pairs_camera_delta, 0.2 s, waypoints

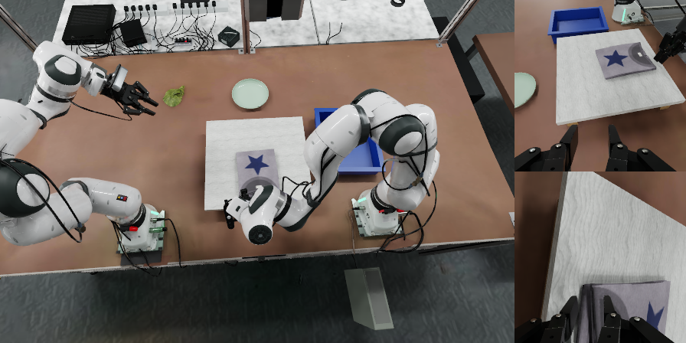R -55 111 1099, -20 -23 95, -21 -94 -27, 32. L -396 -240 1000, 72 35 60, -14 92 -37, 36. Camera 1193, 0 -38 -93

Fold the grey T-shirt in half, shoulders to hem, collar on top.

R: position x=+9 y=-9 z=-46 rotation rx=-10.2 ry=+3.3 rz=-1.7 grip=-1 | L: rotation rx=+0.0 ry=+0.0 rz=-0.1 grip=-1
